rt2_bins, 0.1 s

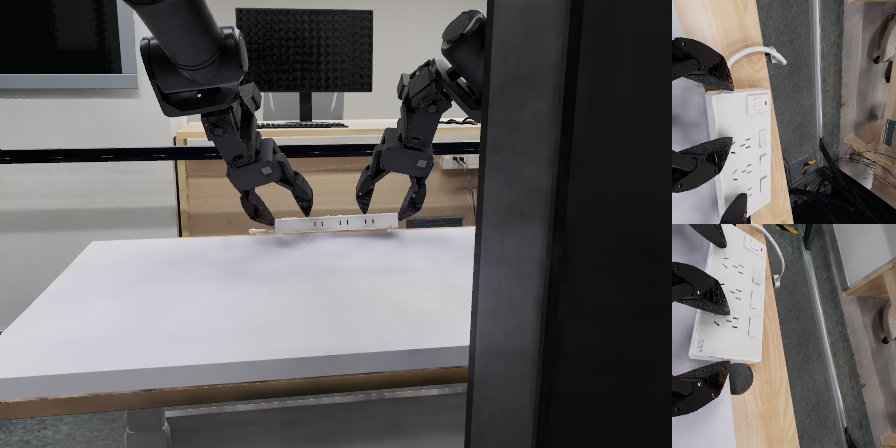R 551 -45 32, 53 14 -84, -7 -98 -21, 57. L 569 117 26, 50 -44 -75, -33 -89 30, 58. Camera -459 200 242, 96 -15 -22, -16 -99 0

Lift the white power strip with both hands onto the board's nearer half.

0 130 128 131 128 123 128 103 130 128 131 129 123 128 103
